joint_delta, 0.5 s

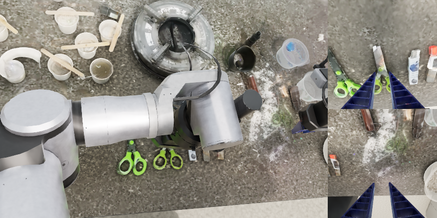R joints -51 -86 49 -121 -87 81 -42, 278 -307 122, 0 0 -100, 2 -100 0, 30. L joints -63 24 -66 -99 59 94 12, 268 -3 18, 0 0 -100, -11 -99 0, 29. Camera 155 195 717, 27 -26 -93, -7 -97 25

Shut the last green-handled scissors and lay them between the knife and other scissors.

R500500500500500500500501 L484505477505515477491488
